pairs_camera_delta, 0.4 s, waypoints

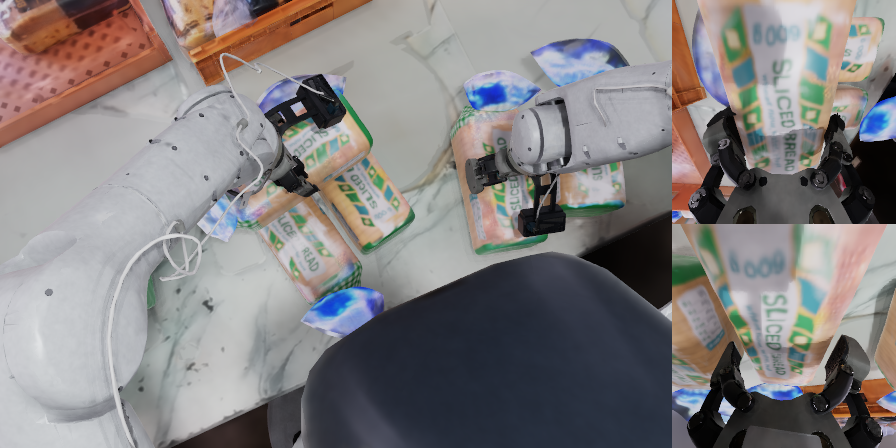R 291 -85 1011, -1 16 99, -99 17 -4, 119. L -69 -98 891, 24 -1 97, 56 82 -13, 108. Camera 1072, 0 -17 -99

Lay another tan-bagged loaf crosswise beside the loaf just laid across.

R: position x=+0 y=+1 z=+13 rotation rx=-0.1 ry=+0.2 rz=+0.3 grip=-39 | L: position x=+0 y=+3 z=+10 rotation rx=-0.1 ry=+0.2 rz=-0.2 grip=+13
